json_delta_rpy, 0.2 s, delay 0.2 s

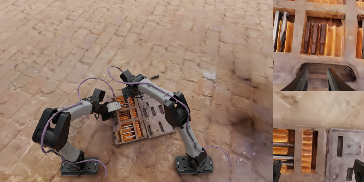R 415 18 108, 37 6 -93, 28 -96 5, 90. L 285 142 63, 14 -51 -85, -95 -30 2, 24. Camera -121 0 933, 56 0 -83, -1 -100 0

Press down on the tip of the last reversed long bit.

{"right": {"position": {"x": 2.1, "y": -0.5, "z": -15.9}, "rotation": {"roll": -0.1, "pitch": 0.0, "yaw": 0.1}}, "left": {"position": {"x": 30.5, "y": 20.4, "z": 0.7}, "rotation": {"roll": -4.8, "pitch": -1.1, "yaw": 0.2}, "grip": 0.28}}
